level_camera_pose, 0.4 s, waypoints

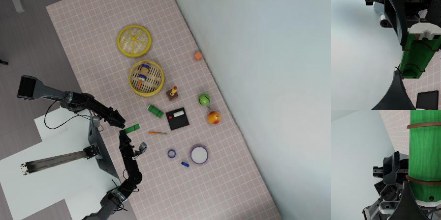R -210 944 -4, -36 28 89, -24 89 -38, 38. L -217 964 48, 84 -2 -54, -23 89 -39, 50. Camera 1199, 0 99 12, 100 0 0
R447736249464528589476589462038 L446741262584498446477589461050

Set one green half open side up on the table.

R447736249464528589476589462031 L455741257585499447477590462051
